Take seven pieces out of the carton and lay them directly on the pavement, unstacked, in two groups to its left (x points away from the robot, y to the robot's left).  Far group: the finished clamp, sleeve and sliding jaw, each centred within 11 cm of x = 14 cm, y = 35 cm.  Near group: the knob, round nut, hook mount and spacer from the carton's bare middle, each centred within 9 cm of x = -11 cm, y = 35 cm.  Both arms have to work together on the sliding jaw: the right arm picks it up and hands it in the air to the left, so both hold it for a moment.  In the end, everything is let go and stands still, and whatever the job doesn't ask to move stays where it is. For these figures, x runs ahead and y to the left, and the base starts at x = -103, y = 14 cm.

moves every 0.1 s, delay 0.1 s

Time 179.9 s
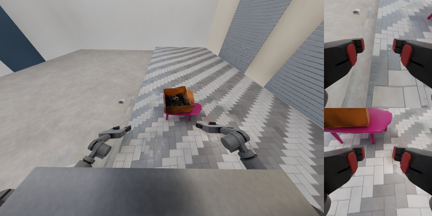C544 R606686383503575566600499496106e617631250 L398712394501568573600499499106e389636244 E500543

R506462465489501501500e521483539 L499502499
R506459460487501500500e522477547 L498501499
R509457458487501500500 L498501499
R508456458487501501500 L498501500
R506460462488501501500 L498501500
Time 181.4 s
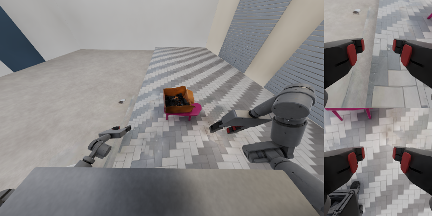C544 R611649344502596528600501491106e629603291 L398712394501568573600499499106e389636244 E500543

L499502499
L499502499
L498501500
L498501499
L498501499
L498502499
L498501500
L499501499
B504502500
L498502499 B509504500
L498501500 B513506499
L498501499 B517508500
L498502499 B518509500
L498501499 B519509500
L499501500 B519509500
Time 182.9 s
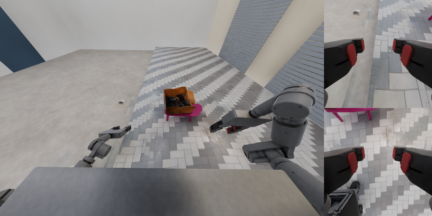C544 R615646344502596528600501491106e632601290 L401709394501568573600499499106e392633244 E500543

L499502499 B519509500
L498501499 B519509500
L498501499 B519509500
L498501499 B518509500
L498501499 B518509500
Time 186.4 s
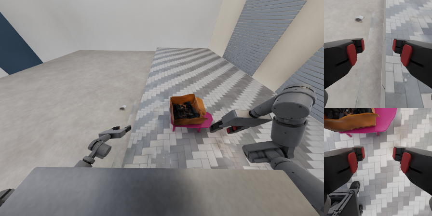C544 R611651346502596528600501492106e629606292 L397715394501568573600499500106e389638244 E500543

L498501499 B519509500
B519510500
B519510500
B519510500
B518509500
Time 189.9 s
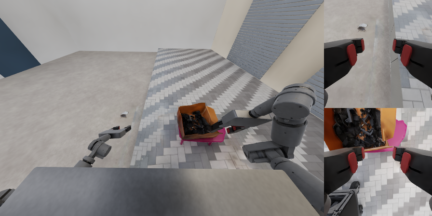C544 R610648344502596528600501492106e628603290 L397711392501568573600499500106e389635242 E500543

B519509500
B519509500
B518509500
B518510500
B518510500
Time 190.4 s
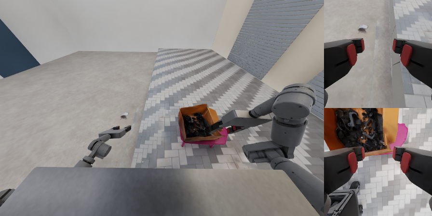C545 R606647344502596528600501491106e624602290 L393710393501568573600499500106e384634243 E500543

B519510500
B519509500
B519509500
B519509500
B519509500
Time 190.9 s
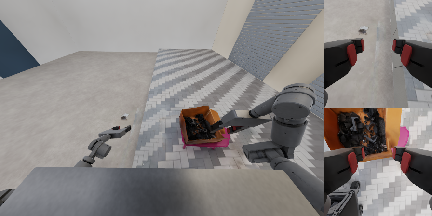C545 R612648345502596528600501491106e630603291 L399712394501568573600499499106e390636245 E500543

B518509500
B518509500
B518510500
B519510500
B519510500
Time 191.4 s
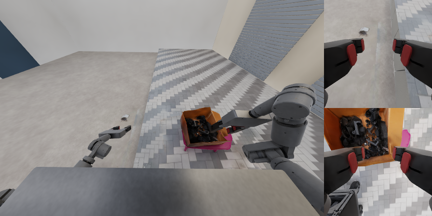C544 R612648344502596528600501492106e631603291 L399711392501568573600499500106e391635242 E500543

B519509500
B519509500
B519509500
B519509500
B519509500
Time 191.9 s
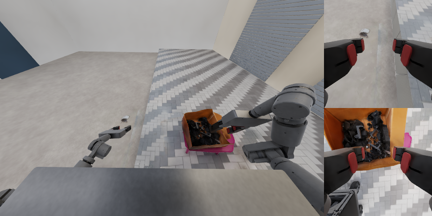C544 R611649341502596528600501492106e629603288 L397712389501568573600499500106e389636239 E500543

B518509500
B518509500
B518510500
B518510500
B519510500
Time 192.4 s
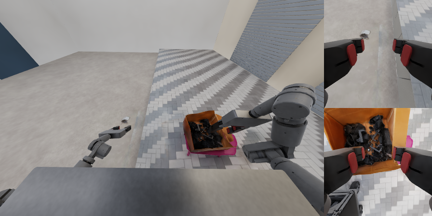C544 R612648345502596528600501491106e630603291 L399712394501568573600499500106e391635244 E500543

B519509500
B519509500
B519509500
B519509500
B519509500
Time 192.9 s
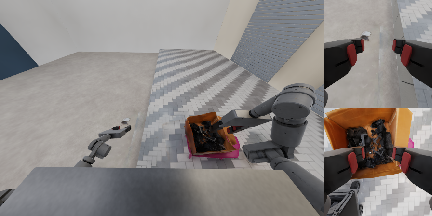C544 R610650345502596528600501492106e628604292 L396713392500568573600499501106e389637242 E500543

B519509500
B518510500
B518510500
B518510500
B519509500
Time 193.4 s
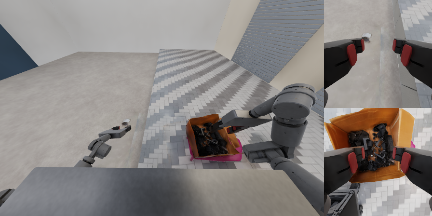C544 R611650344502596528600501492106e629604290 L397713391501568573600499500106e390637241 E500543

B519509500
B519509500
B519509500
B519509500
B518509500
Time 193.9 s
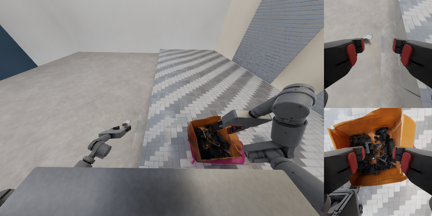C544 R611654345502596528600501491106e629609291 L397717394501568573600499500106e389641244 E500543

B518510500
B518510500
B519510500
B519509500
B519509500
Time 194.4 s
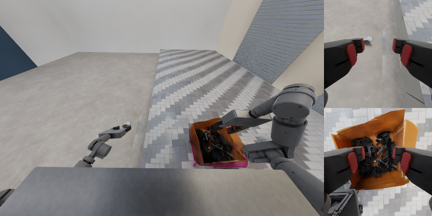C544 R612649346501596528600501493106e631603292 L398712391500568573600499501106e392636241 E500543

B519509500
B519509500
B519509500
B518509500
B518510500
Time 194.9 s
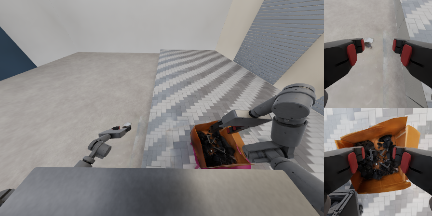C543 R612650343502596528599501489106e629605289 L400714396502568573600499498106e389638246 E500543

B518510500
B518510500
B519509500
B514507500
B510505500
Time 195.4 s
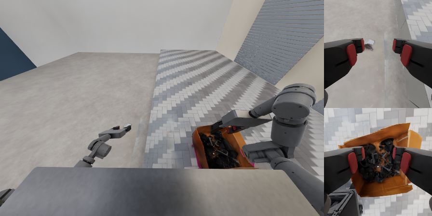C544 R613648345502596528600501493106e632603291 L399711391500568573600499501106e393635240 E500543

B505503500
hold
hold
hold
R498506497497510504500
R497512495493520507500
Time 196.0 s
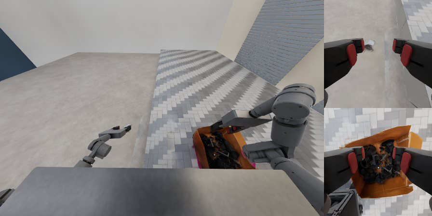C545 R612653344502596527599502489106e630607291 L399715392501568573600499500106e391639242 E500543

R496517492490529510500
R496519491488535512500e504498500
R495520490488537512500e510497498
R496520490488536512500
R496521490487536513500
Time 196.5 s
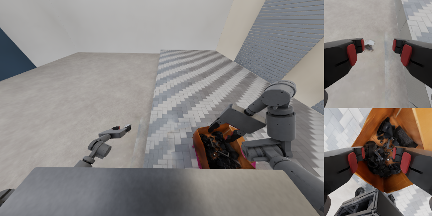C545 R611662340493599510575511435106e630607291 L399715392501568573600499500106e391639242 E500543

R495521491487537513500
R495520491488536512500e513506488
R496520491489534512500e518507483
R498515492491526509500
R498511494493519507500
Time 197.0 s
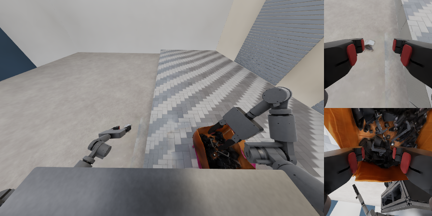C545 R608672334473596499519504402106e633611286 L399715392501568573600499500106e391639242 E500543

R499506497497510504500e508502493
R500502499499503501500e507499495
hold
hold
hold
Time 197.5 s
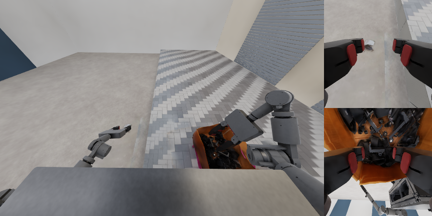C545 R608674334469595498507500400106e635612283 L399715392501568573600499500106e391639242 E500543

hold
R498506499500499500500
R497512499500498500500
R497515498499497500500
R496515498e507502492
R496515498500497500500e508502491
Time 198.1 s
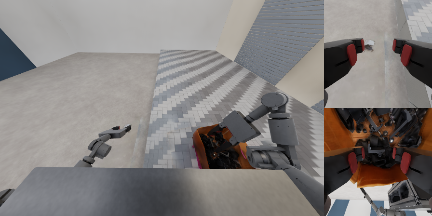C545 R606679333468595497509500400106e635613282 L399715392501568573600499500106e391639242 E500543

R497515498500497500500
R497513499
R498511499500498500500
R500506499500498500492
R500502500500499500492
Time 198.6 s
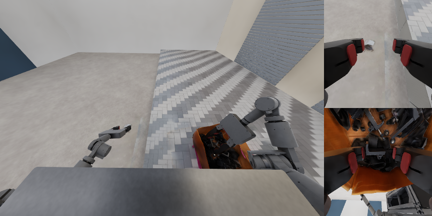C545 R605685333468595496513500401106e637615279 L399715392501568573600499500106e391639242 E500543

R500500502500501499484
R500500504500500500484
R501501503499500500484e505495502
R501500505500500500484e505495502
R500500502500500500484
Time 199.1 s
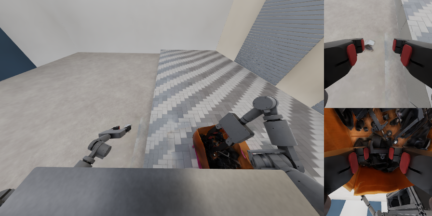C545 R605685335469595496514500401070e637614280 L399715392501568573600499500106e391639242 E500543

R500500501500500500484
R500500501500500500484
R500500500500500500492
R500498500500500500492
R500497500500500500492
R500493500
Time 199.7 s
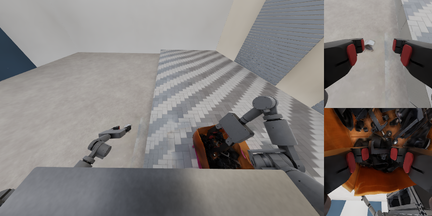C545 R605685335469595496513500401052e637613280 L399715392501568573600499500106e391639242 E500543

R501489500
R500485500
R500482500
R500481500
R500481500
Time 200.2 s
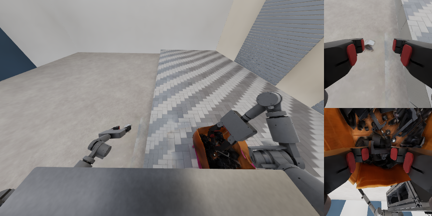C545 R605678335469595495514500401052e638610283 L399715392501568573600499500106e391639242 E500543

R500489500e507491503
R500496501e507494500
hold
hold
hold
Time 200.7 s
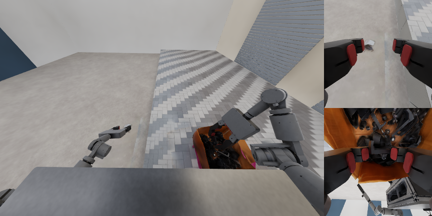C545 R605674335469595496514500401052e639608284 L399715392501568573600499500106e391639242 E500543

hold
R498493501500503500490
R496486502500505500490
R494477504500509500490
R492470506500512500490
R486462508500515500490e502484512
R481457510500517500490e502479515
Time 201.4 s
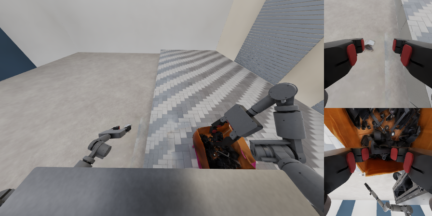C545 R602663337469595500497499400052e637605288 L399715392501568573600499500106e391639242 E500543

R466460514500520500490
R454465517500523500490
R442479518501524500490
R438491518501524500490e469495516
R435498518500524500490e467495514
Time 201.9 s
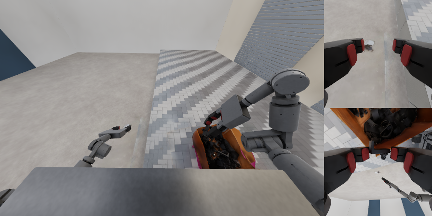C545 R580647346472595513457499410051e626599298 L399715392501568573600499500106e391639242 E500543

R435500518500524500490
R435503518500524500490
R436506518501524500490
R441520518501522500490
R446532518500519500490
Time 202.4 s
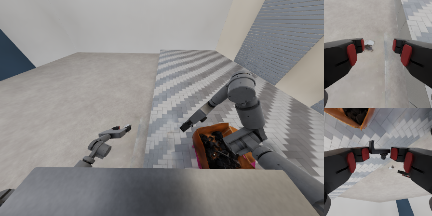C545 R550648354479595523425499434051e605597304 L399715392501568573600499500106e391639242 E500543

R461547514500510500490
R474556513
R487564509
R495566507
R499567506
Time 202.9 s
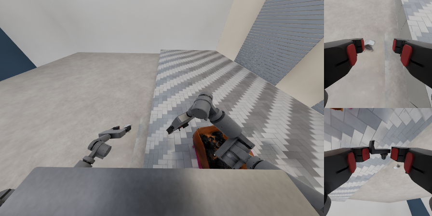C545 R531677362483595526415499448051e595607297 L399715392501568573600499500106e391639242 E500543

R500566506
R500566506
R499566506
R499564505
R500561504
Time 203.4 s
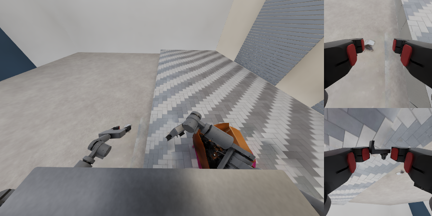C544 R532711365483595526414499448051e596617288 L399715392501568573600499500106e391639242 E500543

R499553503
R499546502
R498537501
R499530500
R498521500
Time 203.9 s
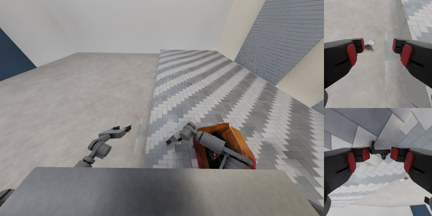C544 R532736367484595526414500448051e592620284 L399715392501568573600499500106e391639242 E500543

R499514501
R499506501
R499502500500500500484
R500500499500500500484
R500500499500500500492
